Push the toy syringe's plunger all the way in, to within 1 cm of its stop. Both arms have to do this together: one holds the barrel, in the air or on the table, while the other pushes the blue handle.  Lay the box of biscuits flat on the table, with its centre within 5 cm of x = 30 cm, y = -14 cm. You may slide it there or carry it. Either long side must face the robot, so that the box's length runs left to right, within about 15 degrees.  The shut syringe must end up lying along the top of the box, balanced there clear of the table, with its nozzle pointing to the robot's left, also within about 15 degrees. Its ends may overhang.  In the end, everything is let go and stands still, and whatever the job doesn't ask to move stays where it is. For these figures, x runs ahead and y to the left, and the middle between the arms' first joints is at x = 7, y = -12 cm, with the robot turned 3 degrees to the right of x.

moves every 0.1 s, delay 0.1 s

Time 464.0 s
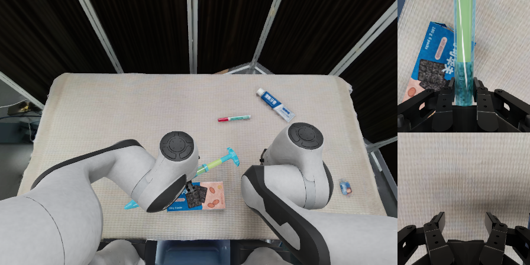C568 R557682288502600493498493400060e556544202 L489684284499600498459502591025e431544220

R549483526503496500500 L517505479502518499490
R549483526502496500500 L517508479502518499490
R548484525502496500500 L516510480502517499490e501500511
R539489519501496499500 L512510485502513500490e500500512
R536493517500497499500 L508515491502510500490
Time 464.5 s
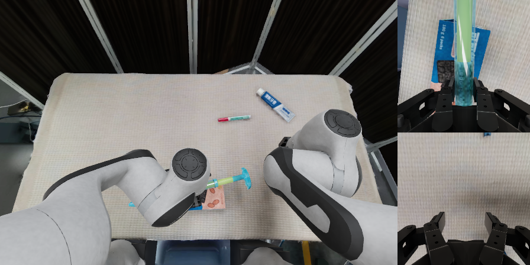C568 R570675296499600499498499400060e557545202 L495686275500600498479502598025e431544221

R532496514499496499500 L505518497502507500490
R531497513499496498500 L503521500502505501490
R530498513499496498500 L502521501502505501490
R529500511499497498500 L502520501502504501490
R527501510498497498500 L503517502501504501490
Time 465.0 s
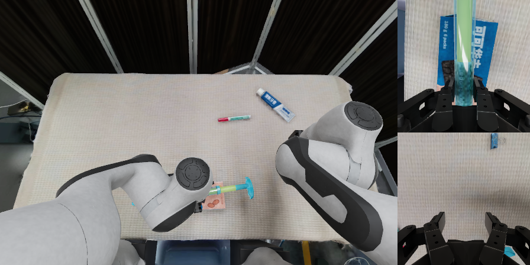C568 R575672300499600501498501400060e558544202 L496691274501600499485501599025e434544225

R526502509498497498500 L503515502501504501490
R525502508498497498500 L503514502501504501490
R525502508498497498500 L504513502502504501490
R524502507498496498500 L503512503502504501490
R522503506498496498500 L503510504502503501490
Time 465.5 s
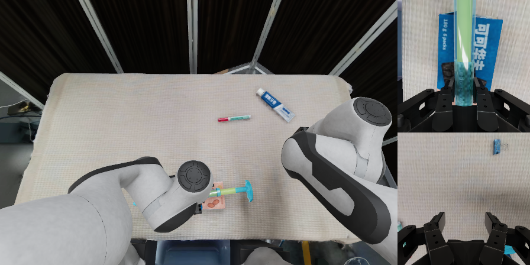C568 R578671302498600501498501400060e558544204 L497694272500600498487502599025e437544228

R520504505498497498500 L502508504502503501490
R518505504498497498500 L502506505502503500490
R517505503498497498500 L503505505502503500490
R517505503498497498500 L503504505502503500490
R517505503498497498500 L502504504502503501490
